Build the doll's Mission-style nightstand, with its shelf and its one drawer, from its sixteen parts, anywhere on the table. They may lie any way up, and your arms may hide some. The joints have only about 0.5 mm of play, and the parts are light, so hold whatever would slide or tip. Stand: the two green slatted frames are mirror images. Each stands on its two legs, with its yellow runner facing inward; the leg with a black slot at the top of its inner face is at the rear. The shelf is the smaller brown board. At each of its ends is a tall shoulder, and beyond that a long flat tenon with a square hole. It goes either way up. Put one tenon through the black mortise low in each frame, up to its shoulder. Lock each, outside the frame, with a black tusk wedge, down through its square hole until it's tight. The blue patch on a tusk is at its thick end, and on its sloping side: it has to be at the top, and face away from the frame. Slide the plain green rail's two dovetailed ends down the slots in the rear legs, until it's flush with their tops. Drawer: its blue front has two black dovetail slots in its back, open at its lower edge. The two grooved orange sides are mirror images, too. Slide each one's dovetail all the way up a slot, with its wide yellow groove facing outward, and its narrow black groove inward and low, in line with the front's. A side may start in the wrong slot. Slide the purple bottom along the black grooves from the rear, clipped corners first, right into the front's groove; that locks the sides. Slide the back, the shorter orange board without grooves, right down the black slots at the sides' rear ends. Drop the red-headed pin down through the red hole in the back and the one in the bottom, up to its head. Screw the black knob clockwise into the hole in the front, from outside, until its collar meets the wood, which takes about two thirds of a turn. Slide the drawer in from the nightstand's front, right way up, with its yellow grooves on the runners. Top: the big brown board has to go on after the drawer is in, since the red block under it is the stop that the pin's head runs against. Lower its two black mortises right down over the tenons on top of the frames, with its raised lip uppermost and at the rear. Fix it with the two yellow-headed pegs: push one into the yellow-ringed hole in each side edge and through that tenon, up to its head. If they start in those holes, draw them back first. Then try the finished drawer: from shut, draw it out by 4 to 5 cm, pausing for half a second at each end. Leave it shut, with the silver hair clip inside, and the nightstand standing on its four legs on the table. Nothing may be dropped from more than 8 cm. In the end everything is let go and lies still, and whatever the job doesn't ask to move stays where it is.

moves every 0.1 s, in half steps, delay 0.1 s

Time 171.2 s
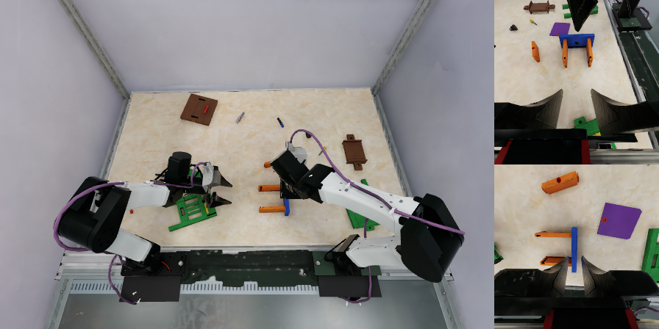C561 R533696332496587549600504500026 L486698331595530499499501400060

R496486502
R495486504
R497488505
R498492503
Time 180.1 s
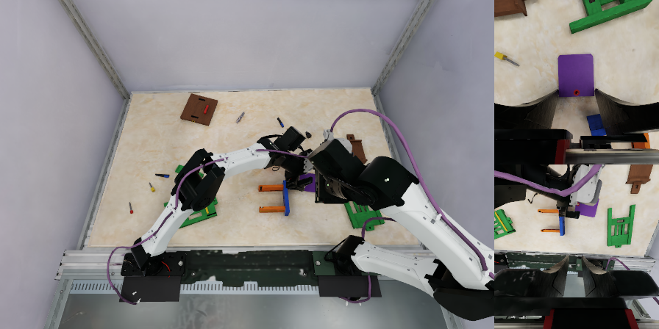C561 R550659314495587549600505501026 L552709347572567486483497401077

L513440509508500491490
L513446509508500491490
L512460508506500492490
L505484503
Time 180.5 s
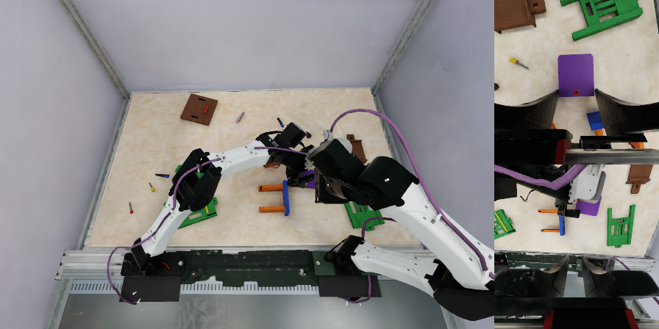C561 R550659314495587549600505501026 L553701348575565488483501401077

L502506501
L500516500
L500516500
L502516501
L501516498
L500516500
L500514500
L500516500
L501514498
L501514498
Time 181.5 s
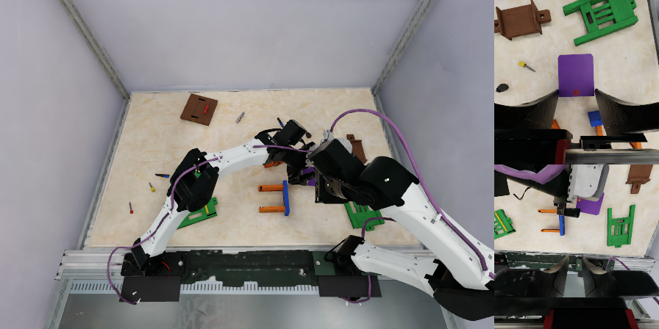C561 R550659314495587549600505501026 L554700349576564488484502401077

L501514498
L498514499
L498512499
L498504499
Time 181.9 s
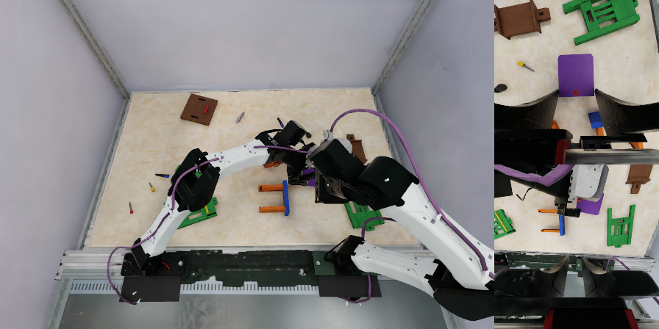C561 R550659314495587549600505501026 L554702349575565488483501401077

hold
hold
hold
R497494498507488504534 L497478498
R495490497512478508534 L494458498
